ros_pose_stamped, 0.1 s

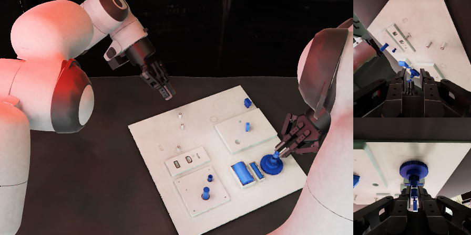R 407 -354 74, -28 65 -71, -92 -40 0, 12. L 572 -51 133, -59 -54 -60, 80 -29 -53, 24. Camera -128 -50 961, 59 -2 -81, -4 -100 0
right_pose: {position: {x: 0.4072, y: -0.3541, z: 0.0739}, orientation: {x: -0.774, y: 0.507, z: 0.318, w: 0.209}}
right_gripper: {position: 0.0119}
left_pose: {position: {x: 0.5720, y: -0.0511, z: 0.1330}, orientation: {x: 0.665, y: 0.596, z: -0.450, w: 0.003}}
left_gripper: {position: 0.0238}

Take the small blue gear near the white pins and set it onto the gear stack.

right_pose: {position: {x: 0.4059, y: -0.3524, z: 0.0769}, orientation: {x: -0.773, y: 0.507, z: 0.318, w: 0.211}}
right_gripper: {position: 0.0001}
left_pose: {position: {x: 0.5719, y: -0.0511, z: 0.1330}, orientation: {x: 0.666, y: 0.596, z: -0.449, w: 0.004}}
left_gripper: {position: 0.0240}
